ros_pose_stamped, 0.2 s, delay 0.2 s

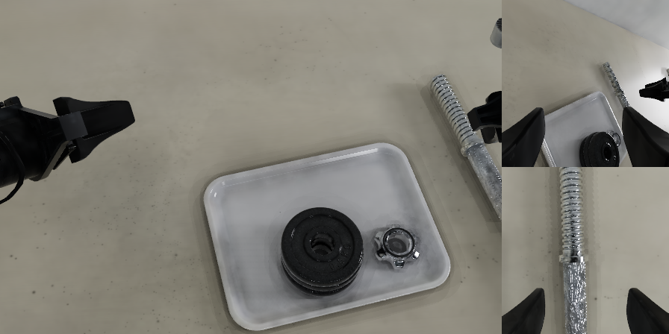R 376 -316 101, 24 4 -97, 17 -99 0, 59. L 349 133 202, 52 -75 -41, -31 -62 73, 60. Camera 9 15 707, 48 -4 -87, -7 -100 0
right_pose: {position: {x: 0.3763, y: -0.3160, z: 0.1011}, orientation: {x: -0.989, y: -0.085, z: -0.123, w: 0.010}}
right_gripper: {position: 0.0594}
left_pose: {position: {x: 0.3490, y: 0.1328, z: 0.2017}, orientation: {x: 0.840, y: -0.015, z: 0.320, w: 0.438}}
left_gripper: {position: 0.0598}

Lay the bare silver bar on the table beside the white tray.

right_pose: {position: {x: 0.3755, y: -0.3131, z: 0.1083}, orientation: {x: -0.988, y: -0.088, z: -0.125, w: 0.015}}
right_gripper: {position: 0.0604}
left_pose: {position: {x: 0.3489, y: 0.1328, z: 0.2016}, orientation: {x: 0.840, y: -0.014, z: 0.320, w: 0.437}}
left_gripper: {position: 0.0600}
